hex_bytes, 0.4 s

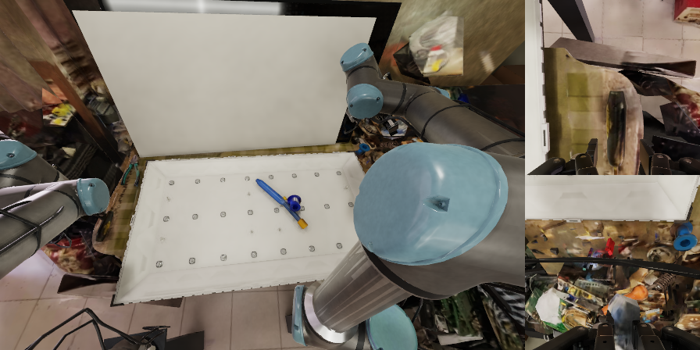R 475 468 532, 71 70 -7, -4 15 99, 19. L -501 672 274, 0 100 0, -100 0 -7, 48. Camera 751, 6 82 57, 100 -7 0

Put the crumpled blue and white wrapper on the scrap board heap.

7B88338AF8068BE65DFFE80080080080080080074B
